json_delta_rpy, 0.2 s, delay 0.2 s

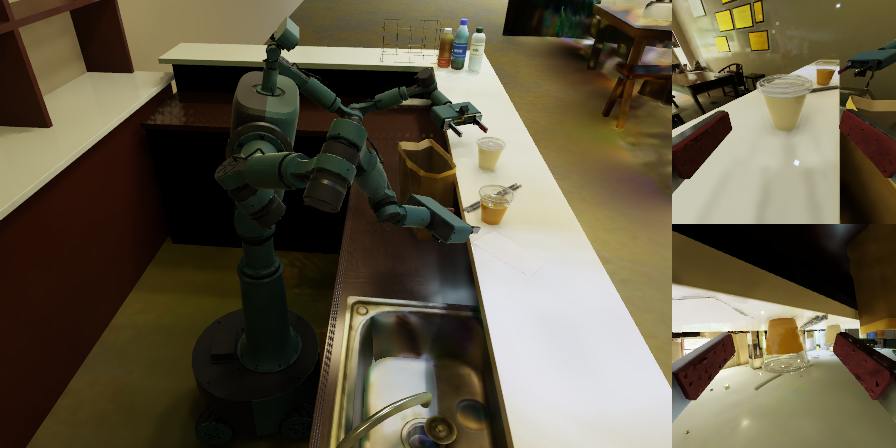R 608 -314 449, 77 48 -41, -50 86 7, 78. L 765 140 488, 28 -95 -15, -96 -28 -1, 86. Base. Camera 228 -1275 1112, 5 82 -56, 100 -7 0

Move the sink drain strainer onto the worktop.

{"right": {"position": {"x": -21.5, "y": -33.6, "z": -37.1}, "rotation": {"roll": -1.8, "pitch": 7.7, "yaw": -1.3}, "grip": 0.75}}
